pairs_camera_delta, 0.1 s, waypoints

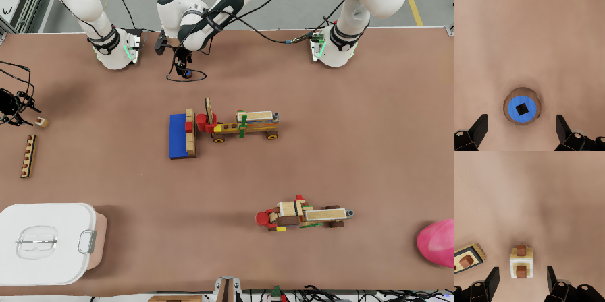R -828 -143 1012, 27 39 88, 28 -91 31, 63. L -184 -382 1103, 4 36 93, 24 -91 34, 84. Camera 933, -2 -35 -94

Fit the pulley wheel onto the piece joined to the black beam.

R: position x=+6 y=+10 z=+15 rotation rx=-1.3 ry=+0.0 rz=+0.3 grip=+1 | L: position x=-6 y=+8 z=+21 rotation rx=-0.1 ry=-1.2 rz=-0.1 grip=-1
